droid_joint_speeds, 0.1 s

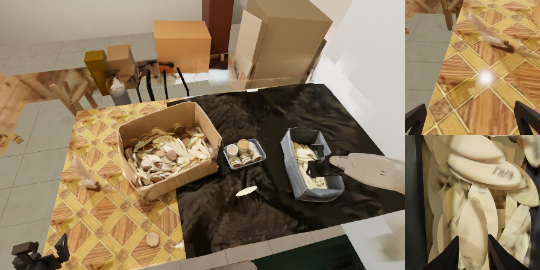R joints -30 -72 74 88 -104 -28 -25, 447 -504 66, 25 -5 -97, -16 -99 1, 29. L joints -34 13 28 -98 17 9 20, 355 536 113, 88 9 -47, 9 -100 -1, 89. Torso joints -276. Base. Head -11 55. Camera 168 47 887, 56 -11 -82, -18 -98 1

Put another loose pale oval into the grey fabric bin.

[0.01, 0.05, 0.01, -0.07, 0.03, 0.02, 0.03, 1.00, 0.00, 0.00, 0.00, 0.00, 0.00, 0.00, 0.00, 0.01, 0.000, 0.000, 0.000, 0.00, 0.00, 0.00]
